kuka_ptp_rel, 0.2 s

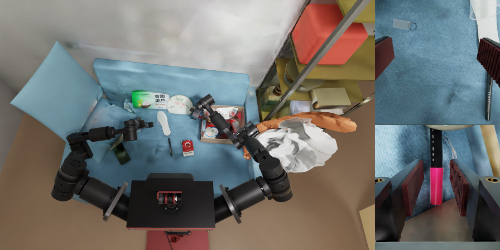R joints -41 86 75 -51 15 71 -30, 658 -134 42, 38 -1 -93, 84 -41 35, 29. L joints 42 67 -41 -107 -34 97 -93, 481 230 166, 39 -3 -92, 17 -98 10, 84. Camera -178 -43 1491, 46 -1 -89, 0 -100 2

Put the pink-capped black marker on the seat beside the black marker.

R: PTP_REL {A1 0.15, A2 0.30, A3 0.08, A4 0.71, A5 -0.38, A6 -0.41, A7 0.34}
R: GRIP(29.1)
L: GRIP(85.2)
